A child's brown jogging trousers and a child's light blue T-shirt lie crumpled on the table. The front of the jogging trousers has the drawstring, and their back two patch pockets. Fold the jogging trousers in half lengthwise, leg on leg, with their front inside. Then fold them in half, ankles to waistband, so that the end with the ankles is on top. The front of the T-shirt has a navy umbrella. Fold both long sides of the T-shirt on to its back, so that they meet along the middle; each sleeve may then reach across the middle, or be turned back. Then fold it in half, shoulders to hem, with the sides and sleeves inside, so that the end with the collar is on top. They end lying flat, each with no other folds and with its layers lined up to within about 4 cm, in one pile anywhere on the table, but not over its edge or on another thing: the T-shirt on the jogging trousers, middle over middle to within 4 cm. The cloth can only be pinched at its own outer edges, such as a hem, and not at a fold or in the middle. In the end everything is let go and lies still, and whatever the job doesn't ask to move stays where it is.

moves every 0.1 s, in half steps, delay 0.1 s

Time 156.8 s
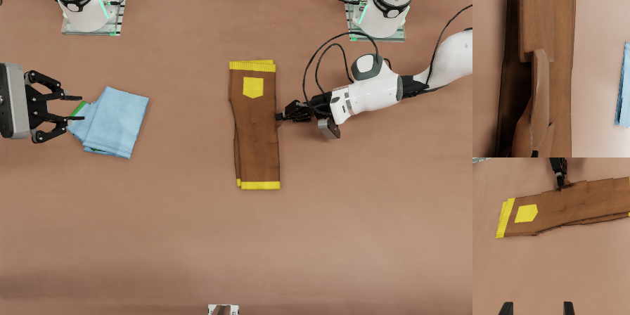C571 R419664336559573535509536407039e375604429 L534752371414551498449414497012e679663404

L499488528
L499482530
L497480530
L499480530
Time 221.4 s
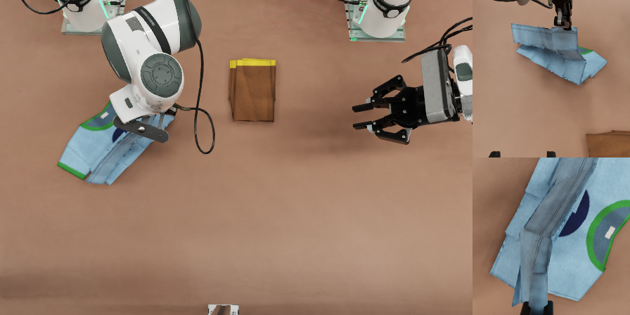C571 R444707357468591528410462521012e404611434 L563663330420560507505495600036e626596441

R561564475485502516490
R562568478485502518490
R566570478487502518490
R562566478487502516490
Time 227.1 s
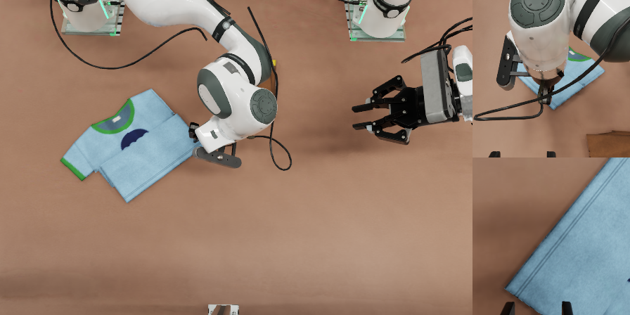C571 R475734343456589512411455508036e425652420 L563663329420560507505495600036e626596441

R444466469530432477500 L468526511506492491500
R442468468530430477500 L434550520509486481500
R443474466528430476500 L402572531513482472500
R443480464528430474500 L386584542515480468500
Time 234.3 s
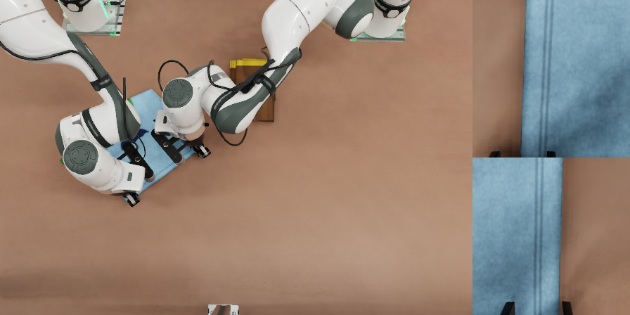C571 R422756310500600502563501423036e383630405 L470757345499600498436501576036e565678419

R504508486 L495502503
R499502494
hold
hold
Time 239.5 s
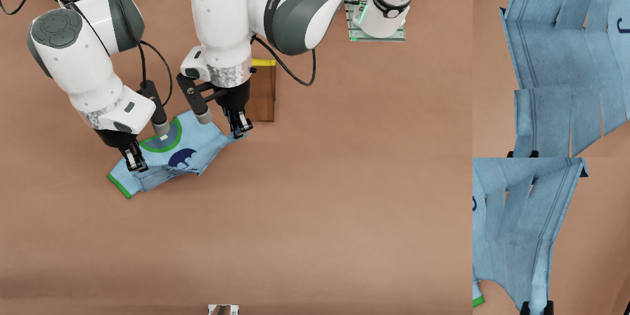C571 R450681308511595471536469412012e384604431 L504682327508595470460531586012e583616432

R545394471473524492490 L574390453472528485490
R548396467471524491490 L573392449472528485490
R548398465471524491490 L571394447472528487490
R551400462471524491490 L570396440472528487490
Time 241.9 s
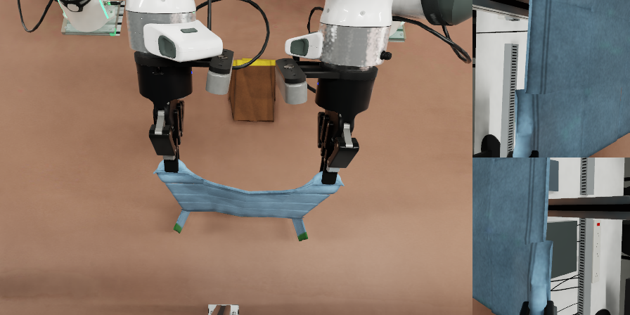C571 R476632293497573432497432427012e403616426 L539633288496572431499569572012e603603435

R511504492 L498498510
R507502493 L499500508
R501498494
R498496498
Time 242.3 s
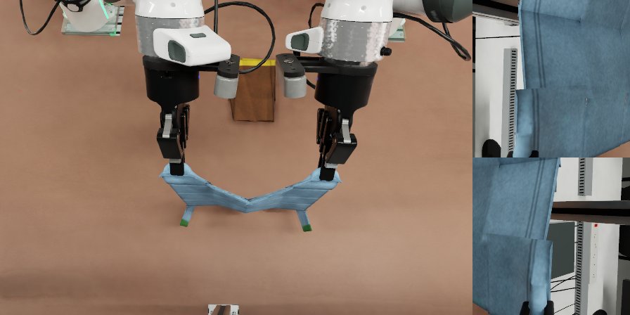C571 R478633291497572431498431428012e405618425 L538632289495572431501569572012e604602435

R498496500 L503500496
L503500496
L503500496
hold
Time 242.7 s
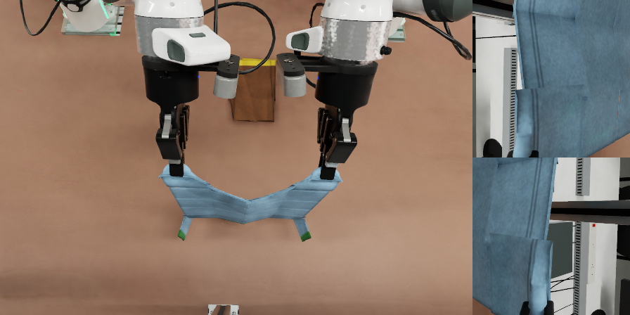C571 R478632291497572431497430428012e405618425 L538632289495572431502570572012e604602436

hold
hold
hold
hold
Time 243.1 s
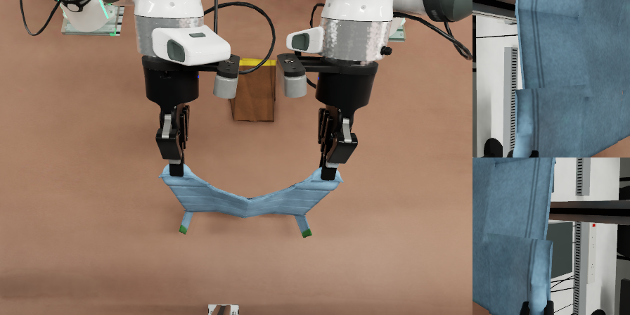C571 R478632291497572430497430428012e405618425 L538632289495572430502570572012e604602436

hold
hold
hold
hold
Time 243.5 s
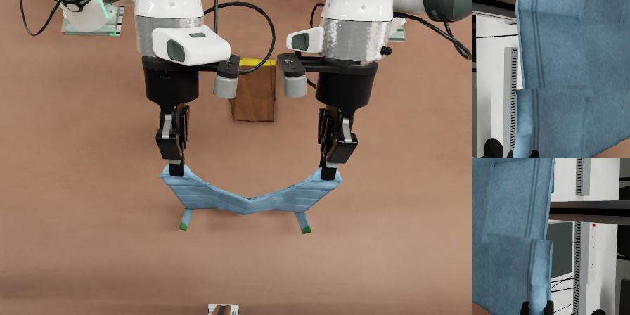C571 R478632291497572430497430428012e405618425 L538632289495572430502570572012e604602436

hold
hold
hold
hold
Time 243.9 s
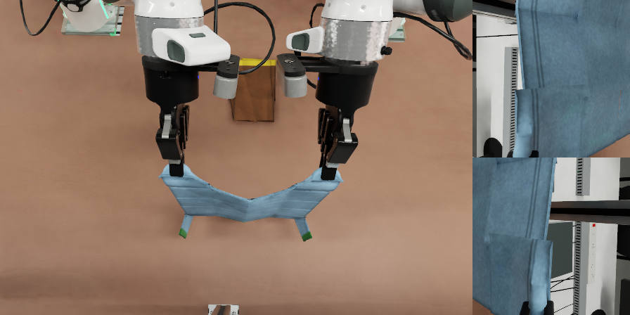C571 R478632291497572431497430428012e405618425 L538632289495572430501570572012e604602436

hold
hold
hold
hold
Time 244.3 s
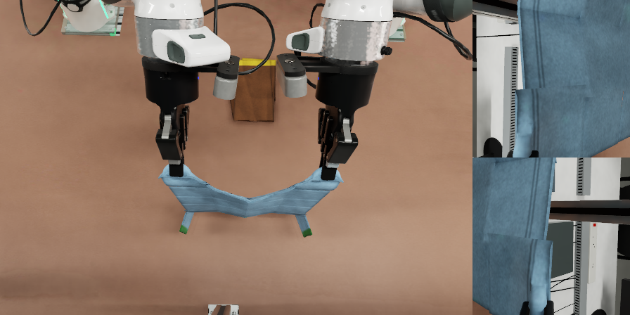C571 R478633291497572431497431428012e405618425 L538632289495572430501570572012e604602436

hold
hold
hold
hold
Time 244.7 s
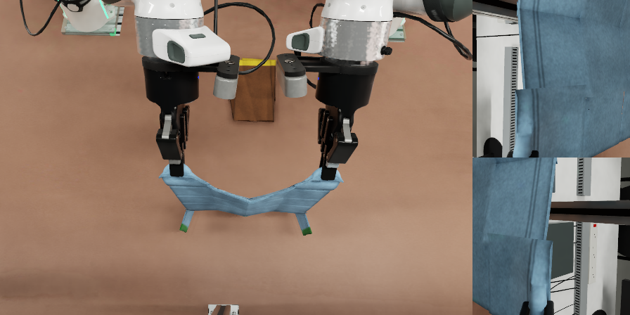C571 R478632291497572431497431428012e405618425 L538632289495572430501570572012e604602436

hold
hold
hold
hold
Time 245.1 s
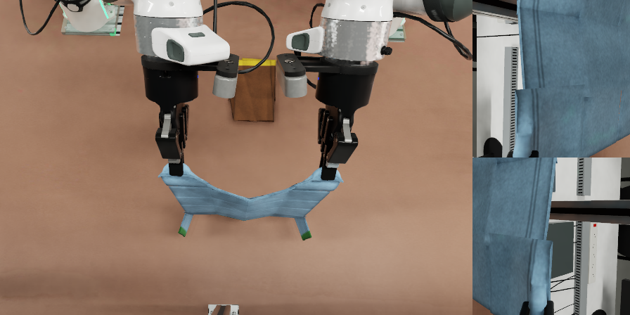C571 R478632291497572431497431428012e405618425 L538632289495572430501570572012e604602436

hold
hold
hold
hold
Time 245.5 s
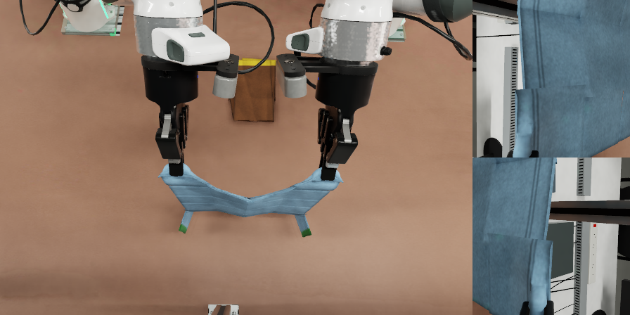C571 R478632291497572431498431428012e405618425 L538632289495572430501570572012e604602436

hold
hold
hold
hold
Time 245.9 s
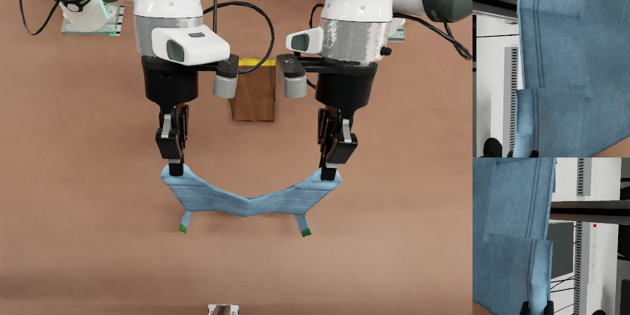C571 R478632291497572431498431428012e405618425 L538633289495572430501570572012e604602436

hold
hold
hold
hold
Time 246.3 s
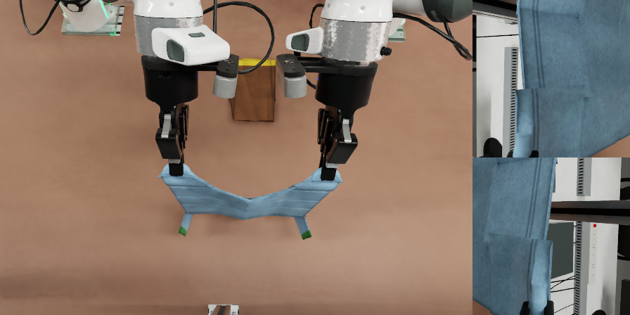C571 R478632291497572431498431428012e405618425 L538633289495572430501570572012e604602436

hold
hold
hold
hold
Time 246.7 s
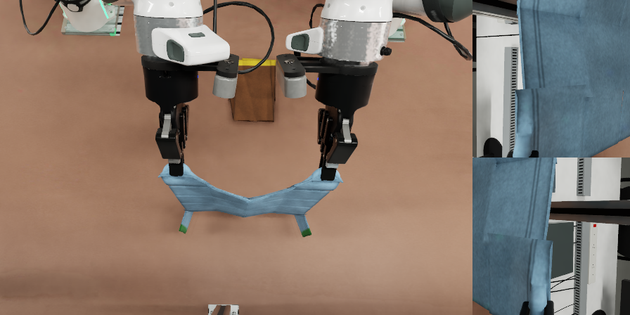C571 R478632291497572431498431428012e405618425 L538632289495572430501570572012e604602436

hold
hold
hold
hold
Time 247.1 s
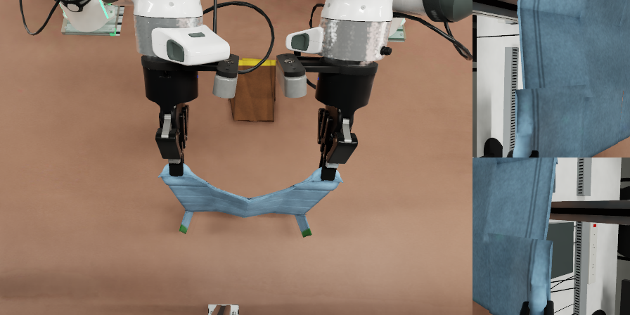C571 R478632291497572431498431428012e405618425 L538632289495572430501570572012e604602436

hold
hold
hold
hold
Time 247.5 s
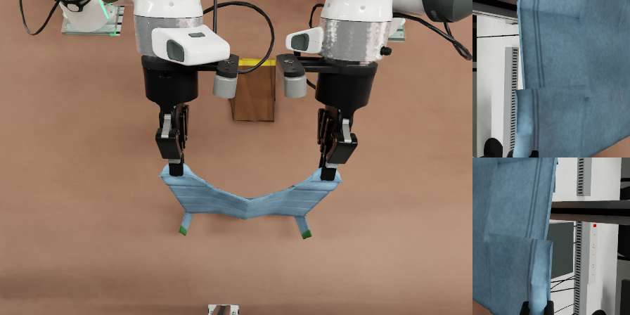C571 R478632291497572431498431428012e405618425 L538632289495572430501570572012e604602436

hold
hold
hold
hold
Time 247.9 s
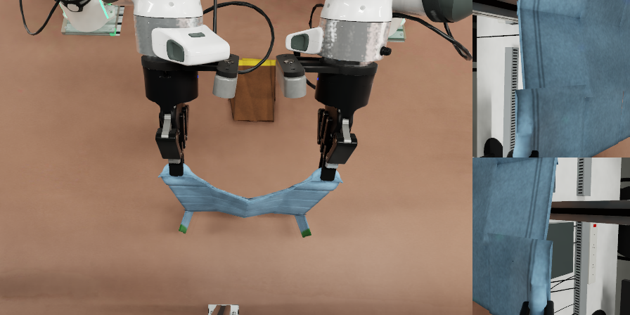C571 R478632291497572431498431428012e405618425 L538632289495572430501570572012e604602436

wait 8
R500502500 L500502502
R500504502 L500504502
R499510504 L499510506
R499516508 L499516508
R498526514 L500524514
R497532520 L501532518
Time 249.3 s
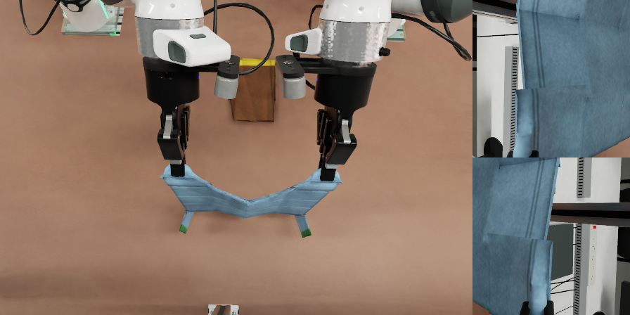C571 R479633291498572431498431428012e404617425 L538633289496572430501570572012e604602436

R494538525 L502542525
R491542531 L505548531
R487546541 L507552546
R484548548 L509552558
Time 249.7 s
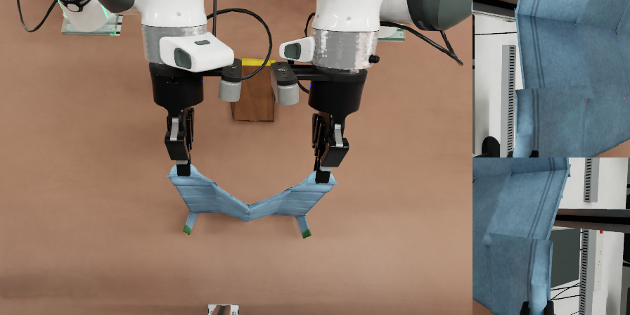C571 R480639293499573431499431427012e403615427 L537638289497571430501570571012e603602436

R484544562 L512546577
R484538574495504503490 L514542591
R485528591495504503490 L517532608
R486520601495504503490 L517526618
